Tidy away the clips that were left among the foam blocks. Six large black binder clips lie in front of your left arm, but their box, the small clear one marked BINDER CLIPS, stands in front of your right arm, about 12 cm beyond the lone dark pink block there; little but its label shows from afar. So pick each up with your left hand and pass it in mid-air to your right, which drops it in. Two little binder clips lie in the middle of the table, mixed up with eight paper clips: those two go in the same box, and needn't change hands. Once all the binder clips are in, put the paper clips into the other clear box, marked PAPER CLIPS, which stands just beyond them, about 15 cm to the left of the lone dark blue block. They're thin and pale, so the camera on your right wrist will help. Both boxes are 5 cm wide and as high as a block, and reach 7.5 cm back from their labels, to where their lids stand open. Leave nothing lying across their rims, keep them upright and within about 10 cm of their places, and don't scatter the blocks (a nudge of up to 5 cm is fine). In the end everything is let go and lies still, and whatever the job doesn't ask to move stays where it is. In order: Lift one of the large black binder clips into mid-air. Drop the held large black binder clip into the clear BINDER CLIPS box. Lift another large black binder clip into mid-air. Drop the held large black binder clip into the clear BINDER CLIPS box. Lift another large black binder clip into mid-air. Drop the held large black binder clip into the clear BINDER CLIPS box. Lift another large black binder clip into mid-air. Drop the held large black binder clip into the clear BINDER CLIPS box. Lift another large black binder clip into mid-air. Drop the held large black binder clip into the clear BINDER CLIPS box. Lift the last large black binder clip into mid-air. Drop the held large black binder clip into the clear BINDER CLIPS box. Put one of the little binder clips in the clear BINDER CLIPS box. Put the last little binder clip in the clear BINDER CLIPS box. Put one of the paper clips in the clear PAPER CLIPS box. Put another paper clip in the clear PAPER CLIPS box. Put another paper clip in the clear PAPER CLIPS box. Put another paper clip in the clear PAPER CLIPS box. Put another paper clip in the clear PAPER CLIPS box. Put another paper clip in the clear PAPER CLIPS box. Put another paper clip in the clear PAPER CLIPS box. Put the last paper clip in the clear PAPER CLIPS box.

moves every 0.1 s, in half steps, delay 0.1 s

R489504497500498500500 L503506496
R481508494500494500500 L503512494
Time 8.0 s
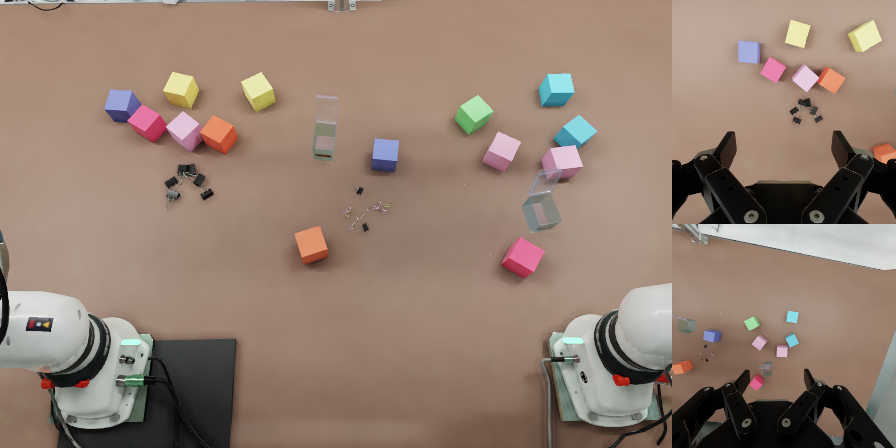C569 R631645415502600495598499518089e634589300 L384642416499600501600501500089e374589297

R438524482500482500460 L513540482500500500460
R396540468501470502460 L520566471500500500460
R354556454501458502460 L530590454502500499460
R331564442499450503460 L535604440502498499472
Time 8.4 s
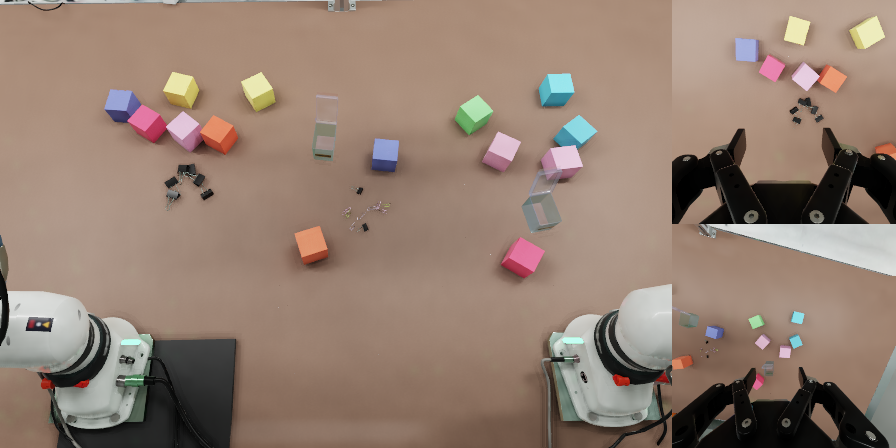C569 R619650414502600495596500529058e632589299 L386650414499600499600501499059e374588296

R325566429500448504475 L538608427504498498487
R327564426503446505485 L539608422
R332562426503446505495 L539606422
R335560428503448505500 L537606423
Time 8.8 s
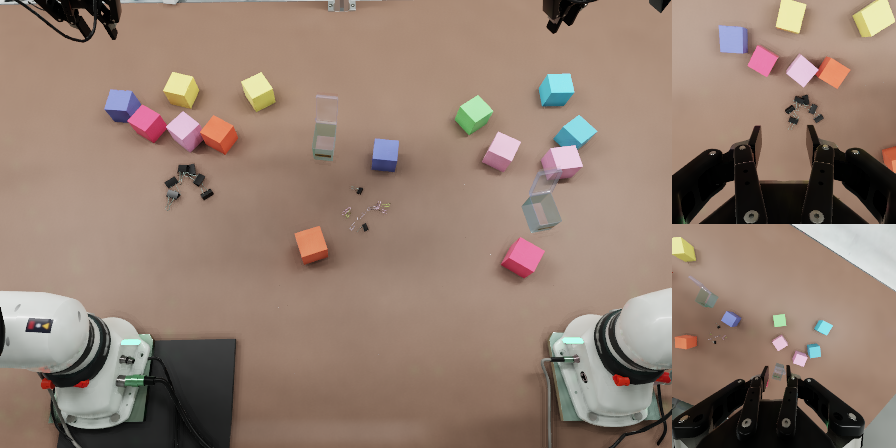C569 R590661406503600494584501554033e629588297 L391668407499600499600501498046e375587289

R336560430502448512500 L537606425
R334560433502448520500 L538606427
R334564438503448530500 L539604429
R331566442505448538500 L539604429
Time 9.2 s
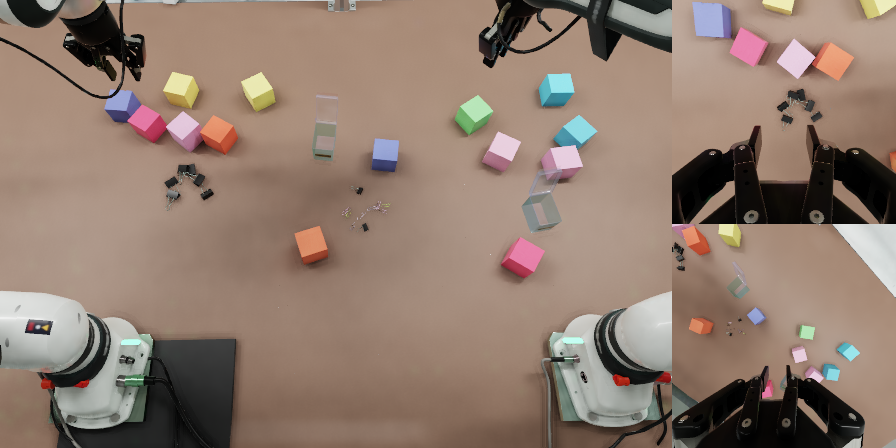C569 R563670396496600496566506574033e625588296 L396686397499600499600501498046e375587284

R331568444508448544500 L538602432
R331570444509450545500 L536602432
R331568444512450546500 L537600434
R329568445514452547500 L537600434
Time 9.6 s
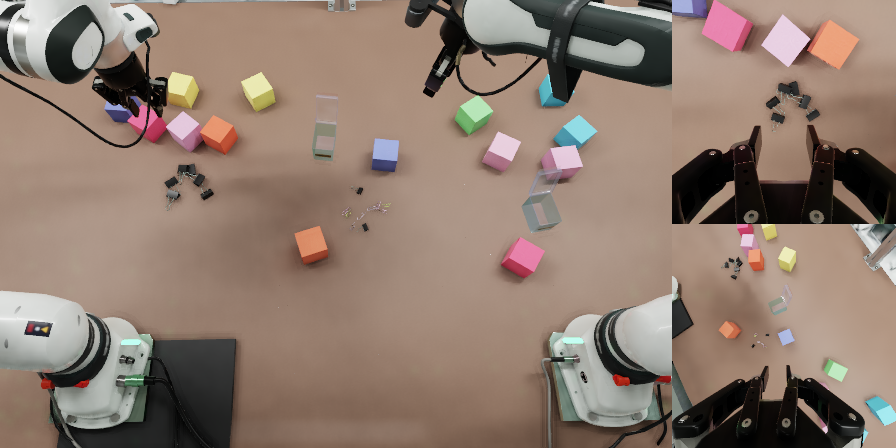C569 R536680388474597496542515590033e622589296 L401703389499600499600501498046e376586283

R327568446519452547500 L533584443501496497500
R327568446520454546500 L528570455
R327566446523456547500 L520544473
R326566449525456546500 L515524490
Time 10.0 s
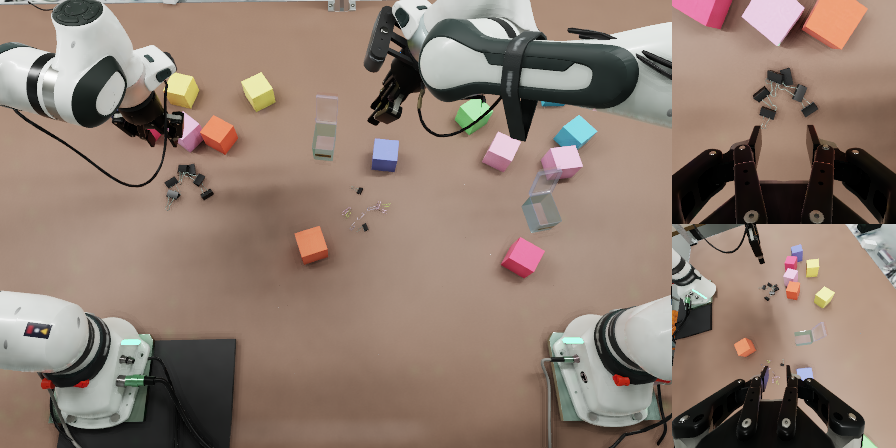C569 R512689381455589496518513598033e618591300 L404714381499600499600501498046e377587283

R352556458524464539500 L512508498
R375548468520472532500 L512502500503496496500
R419526485514482522500 L512500500
R449504498508490514500 L512500500
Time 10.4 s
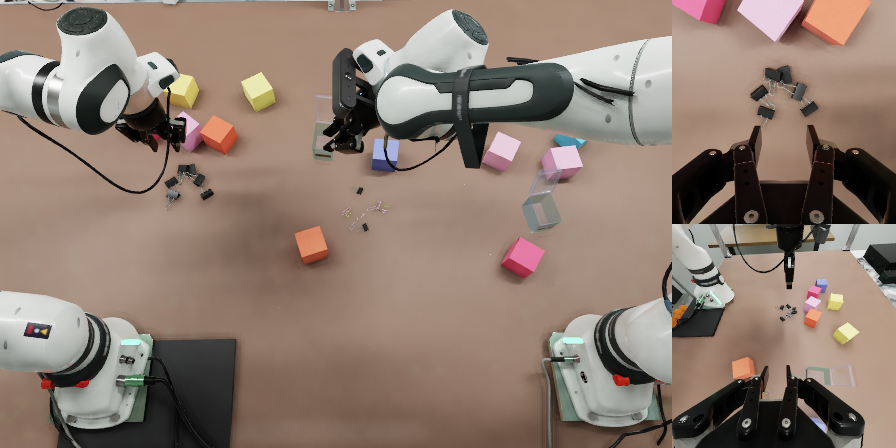C569 R490700373439579496496502600033e612595309 L405716381499600499600501498046e377587284

R472490506503496510500 L508500498
R481482506502498508500 L505500497
R486482503501500506500
R488486502
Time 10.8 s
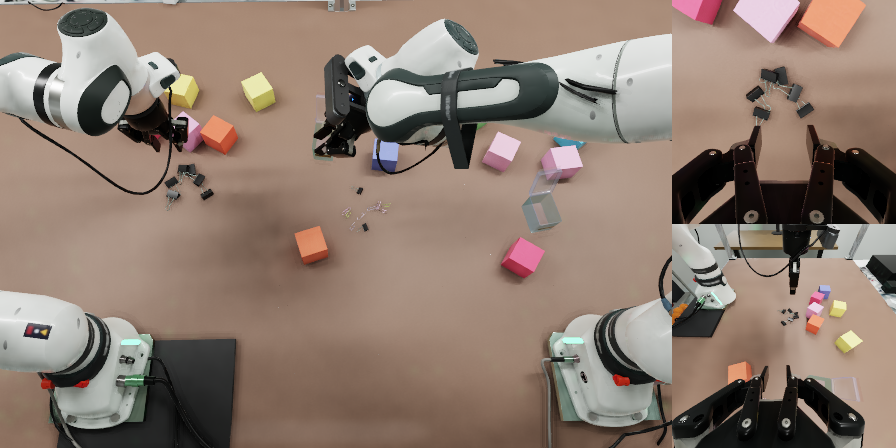C569 R488700373437578496495501600033e610597311 L406716381500600500600500500046e377587284

R491490500
R495494498
hold
hold
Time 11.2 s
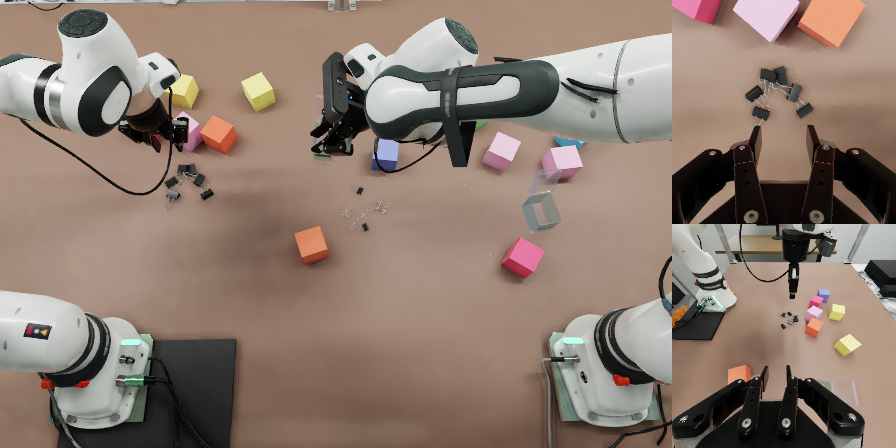C569 R486698373436577496495500600033e610597311 L406717380500600500600500500046e377587284

hold
hold
hold
hold
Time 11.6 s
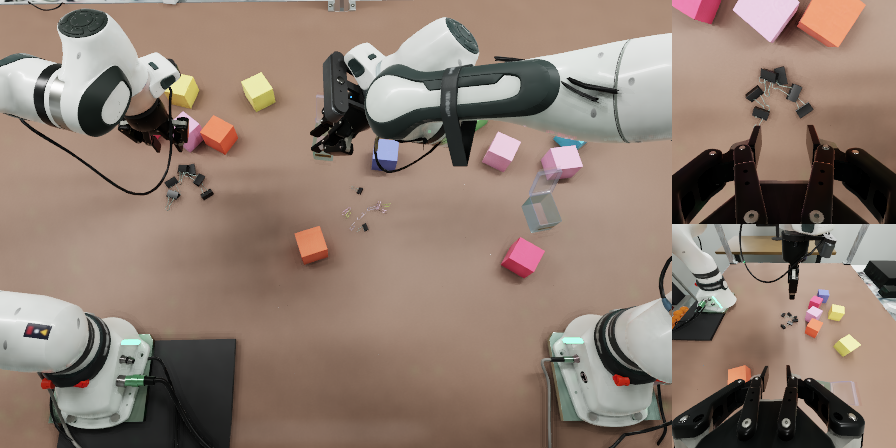C569 R486698373436577497495500600033e611597311 L406717380500600500600500500046e377587284

hold
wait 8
L496508497500504500500
L493516492500506500500
L476550477500524500500
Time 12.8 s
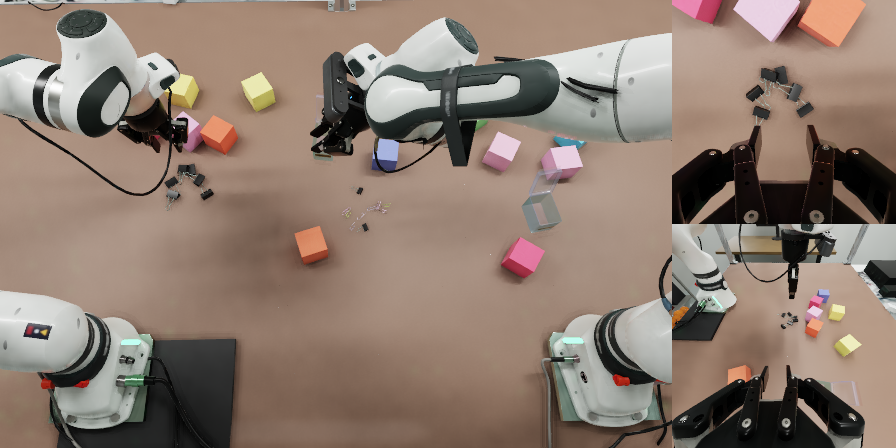C569 R486698373436577496495500600033e611597311 L406717380500600500600500500046e377587283

L462582464500540500500
L445612450500552500500
L437630443498558501500
L447616454498552501500
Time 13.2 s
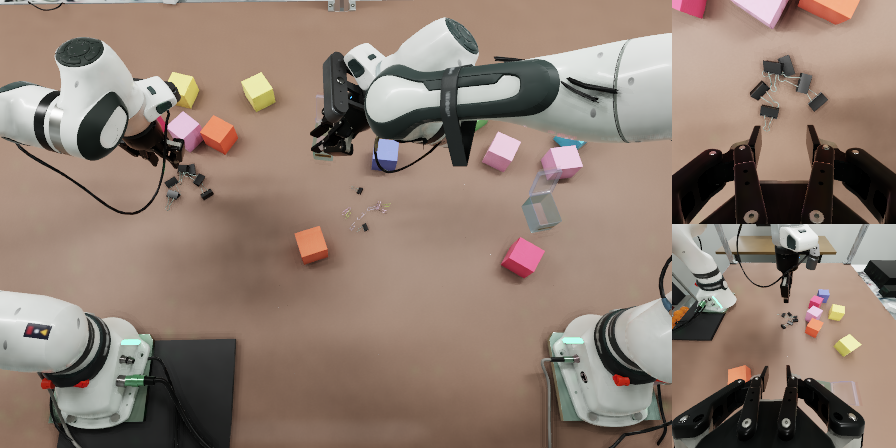C569 R486698373436577496495500600033e611597311 L400729373501600501598499480046e377587285

L458596466496544502500
L474560487499530503500
L485534501499520503500
L491516509499512503500
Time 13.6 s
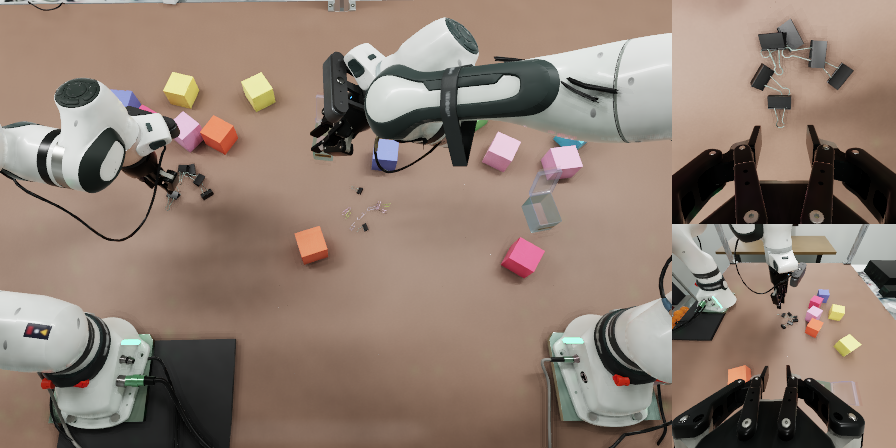C569 R486698373436577496495500600033e611597311 L396740367501600500594499466046e376587290

L492510511499510503500
L492508511499510503500
L492508511499510503500
L492508511499506503500
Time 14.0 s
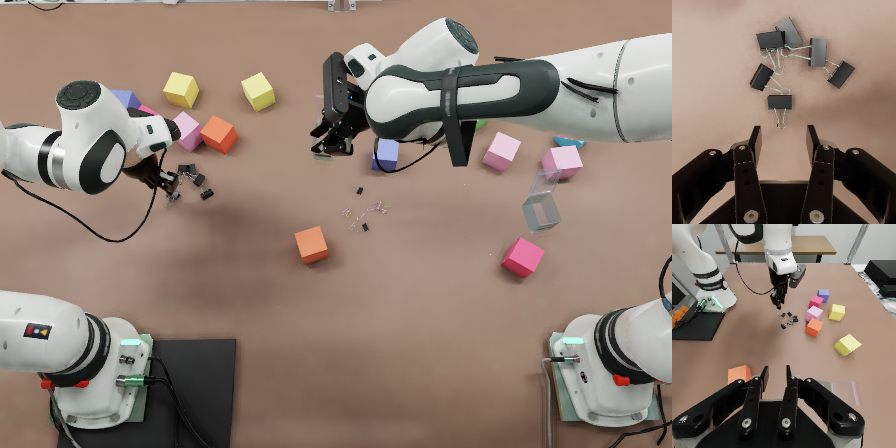C569 R486698373436577496495500600033e611597311 L395740367500600500593500463046e376587291

L494508510
L499508510
L499506507
L500502504
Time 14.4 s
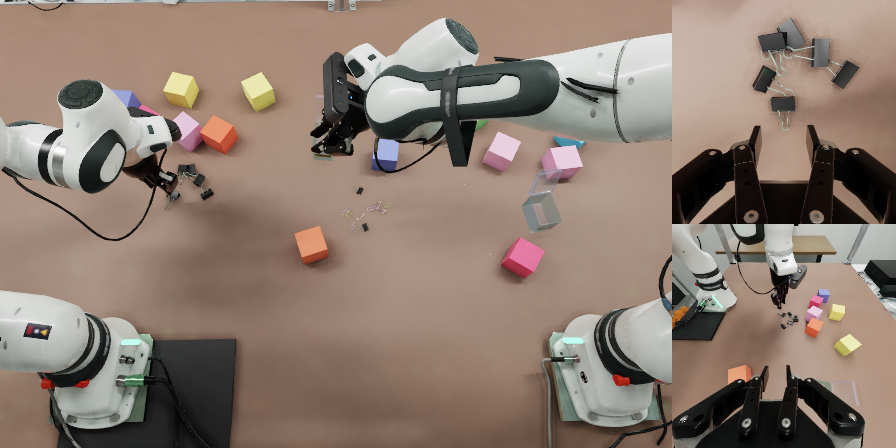C569 R486698373436577496495500600033e611597311 L395741368500600500592500461046e376588293

hold
hold
hold
hold
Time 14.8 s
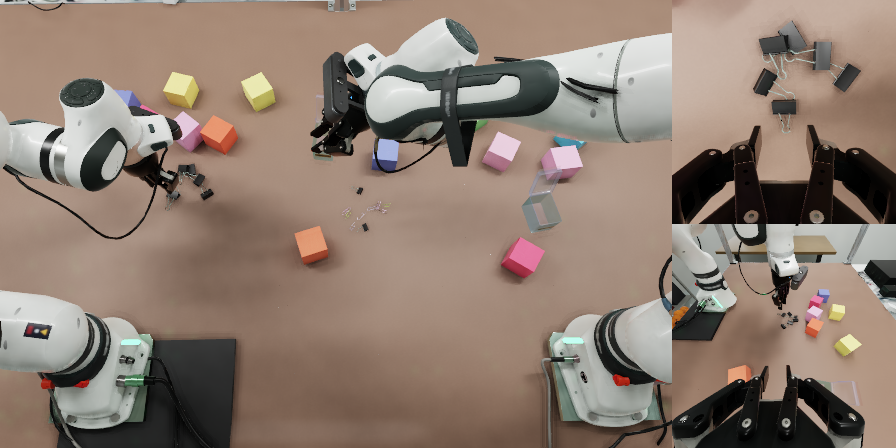C569 R486698373436577496495500600033e611597311 L395741369500600500592500462046e377588294

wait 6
L503498501500492500500
L506498503500484500500
L521498514500448500500
L537496526500418500500
L550498537500388500500
L558502544497370499500
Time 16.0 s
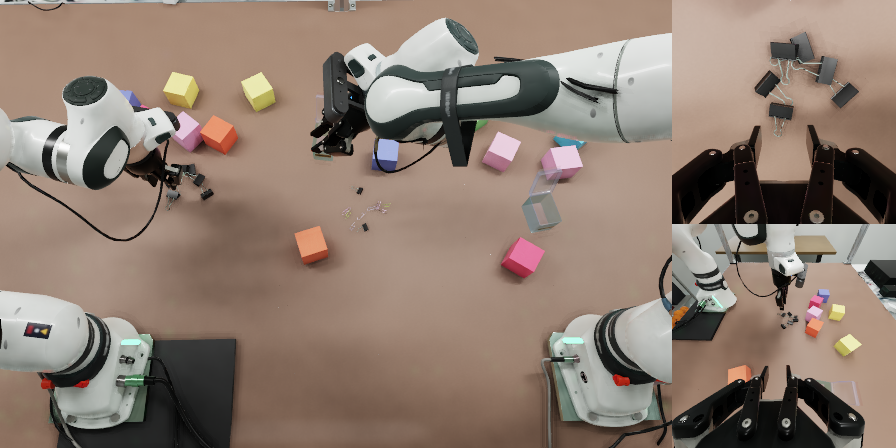C569 R486698373436577496495500600033e611597311 L398740371500600502600500495046e377588294

L562510546495360498500
L562514546495360498500
L550518537495394498500
L545518528495414498500
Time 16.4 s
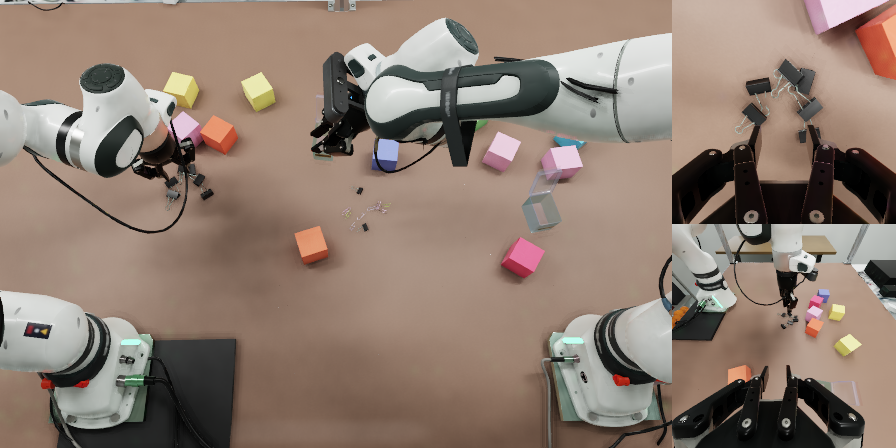C569 R486698373436577496495500600033e611597311 L405739378500600503582499557046e378589298

L542518523493424499500
L533514514493446499500
L523512508494468501500
L515512503496484500500
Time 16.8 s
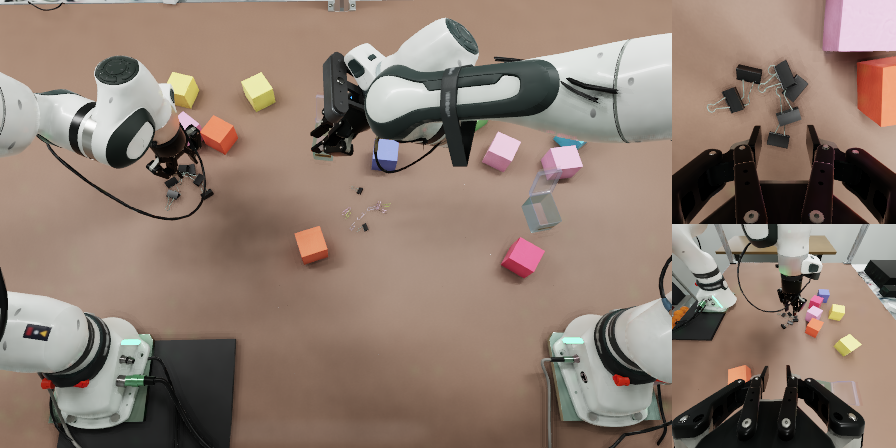C569 R486698373436577496495500600033e611597311 L409739380500600502563498578046e379590302

L511512499496492500500
L510512497496494500500
L510512497496496500500
L508510498496496500500
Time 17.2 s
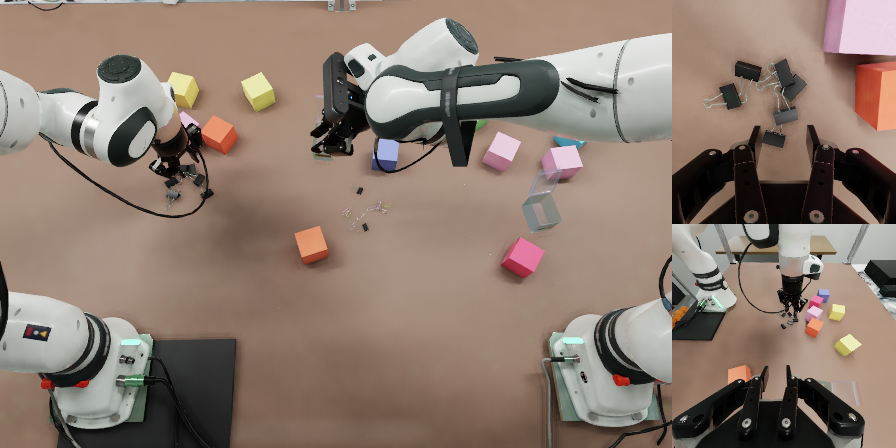C569 R486698373436577496495500600033e611597311 L410740381500600501559499580046e380591303

L507508501
L504504503
hold
hold
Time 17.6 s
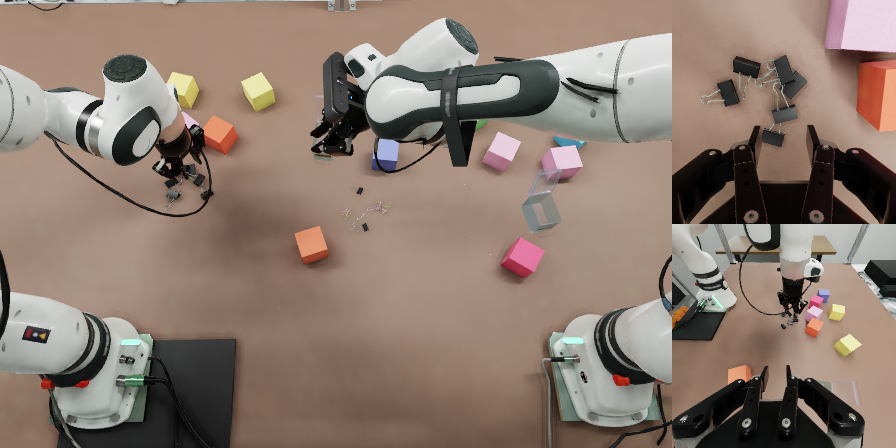C569 R486698373436577496495500600033e611597311 L411741381500600500559500581046e380591304

hold
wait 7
L498504496500492500500
L498510496500484500500
L496532497500474500500
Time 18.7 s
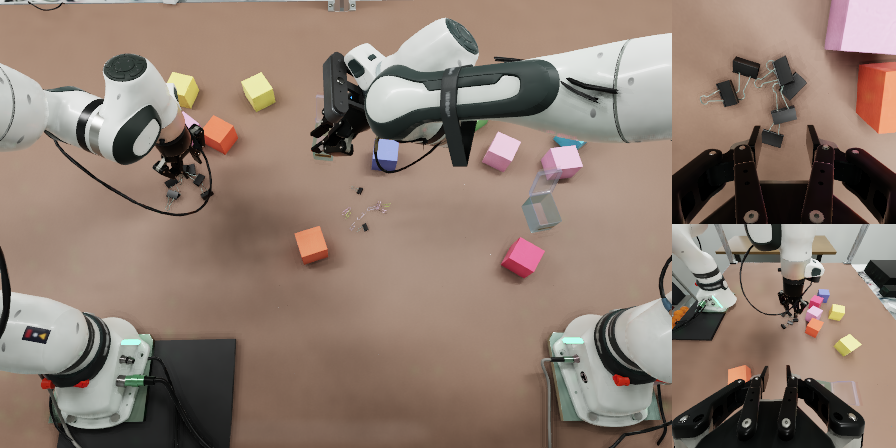C569 R486698373436577496495500600033e611597311 L411741381500600500556500583046e380592305

L496556497500468500500
L496578497500476500500
L498592501502486499500
L499580503
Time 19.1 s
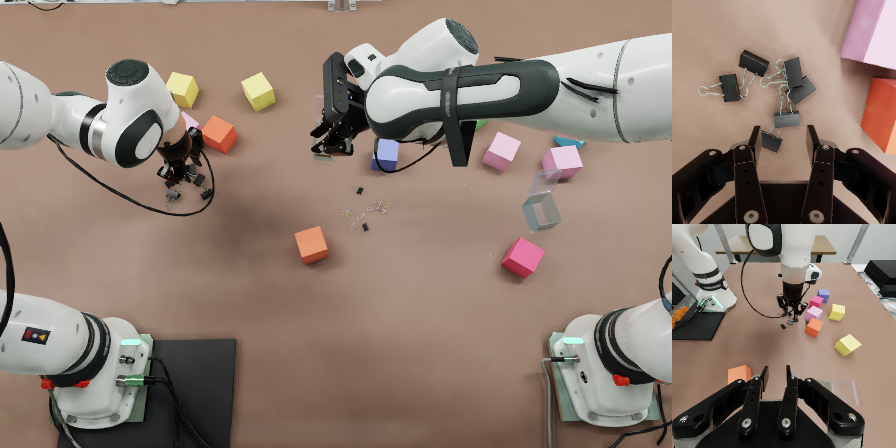C569 R486698373436577496495500600033e611597311 L410747380500600499544501590046e381593310

L498562505
L499538507
L501518511
L502510512
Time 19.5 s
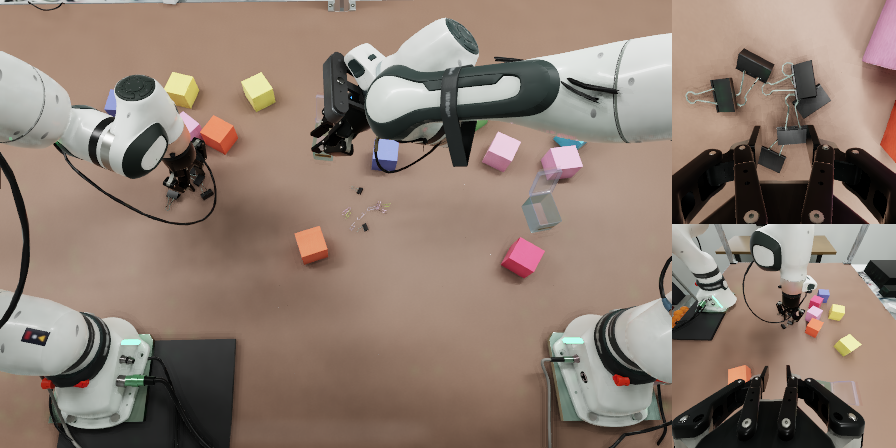C569 R487698373436577496495500600033e611597311 L410754379501600498543502590046e382596316

L501508511
L501512511
L501514511
L500516509
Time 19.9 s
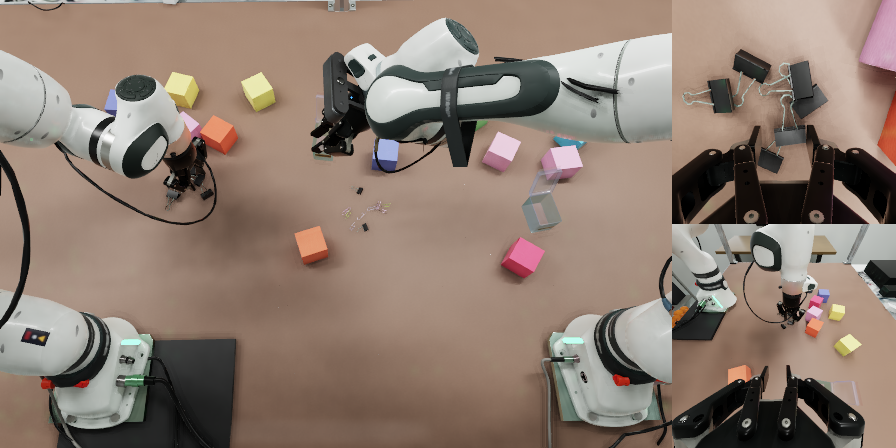C569 R487698373436577496495500600033e611597311 L410754380501600498543501590046e382597316

L501516506
L501516506
L501516506
L502516508
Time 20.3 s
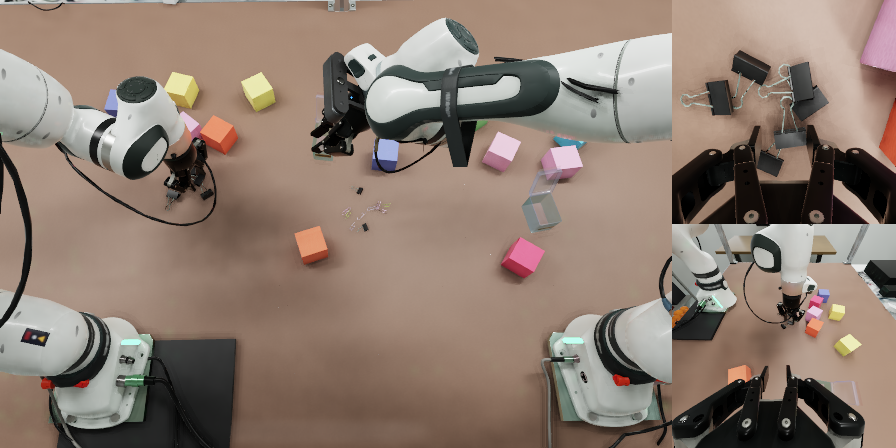C569 R487698373436577496495500600033e611597311 L410755380500600499543501590046e382597317

L502516508
L502516508
L502516508
L501516506
